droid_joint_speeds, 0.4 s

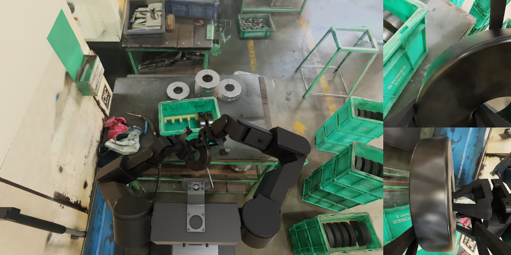R joints -76 33 61 -118 53 63 -66, 341 -33 331, -19 58 -79, -25 75 61, 61. L joints 42 -29 -47 128 62 20 -75, 354 17 273, 29 -67 -68, -82 -54 18, 54. Camera -116 11 1245, 51 1 -86, 1 -100 0

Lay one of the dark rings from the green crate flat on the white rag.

[-0.15, 0.11, -0.02, 0.06, 0.01, -0.08, -0.20, 0.25, 0.00, 0.00, 0.00, 0.00, 0.00, 0.00, 0.00, 0.87]
